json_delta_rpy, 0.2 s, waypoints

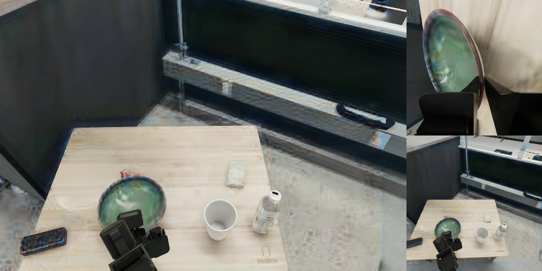R 373 191 80, 65 14 -75, -73 -15 -67, 5. Camera 99 37 841, 65 -6 -76, -7 -100 3

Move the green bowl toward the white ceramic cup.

{"arm": {"position": {"x": -44.4, "y": -46.1, "z": -17.6}, "rotation": {"roll": 0.1, "pitch": -0.8, "yaw": -6.6}, "grip": 0.00}}
